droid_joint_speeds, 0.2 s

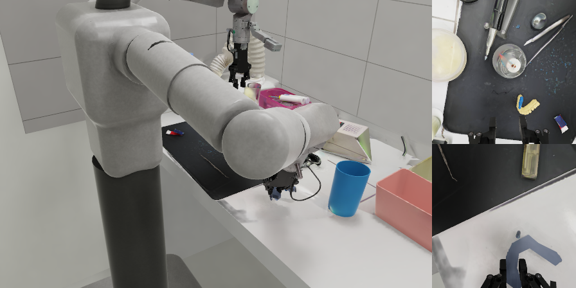R joints 10 82 -37 -118 37 33 39, 295 -243 50, 12 45 -88, 92 -38 -7, 16. L joints -111 34 117 -79 -43 53 -72, 457 168 177, -9 -11 -99, -95 -28 11, 31. Camera -266 -888 638, 45 75 -48, 86 -51 0

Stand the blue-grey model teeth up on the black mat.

[0.00, -0.07, 0.10, 0.24, 0.63, -0.04, 0.13, 1.00, -0.04, 0.09, 0.19, 0.12, -0.85, -0.40, 0.15, 0.59]
